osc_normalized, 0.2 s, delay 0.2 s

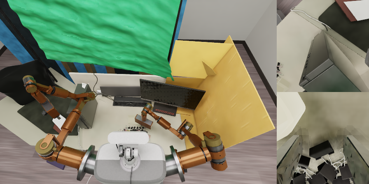R 343 -74 20, -1 0 -100, -47 -88 0, 33. L 282 534 429, -3 3 -100, 70 71 0, 84. Camera -144 -50 1318, 56 2 -83, 0 -100 -2

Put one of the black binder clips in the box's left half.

[0.006, 0.006, -0.012, 0.000, 0.000, 0.000, 0.24, 0.000, 0.000, 0.000, 0.000, 0.000, 0.000, -0.98]
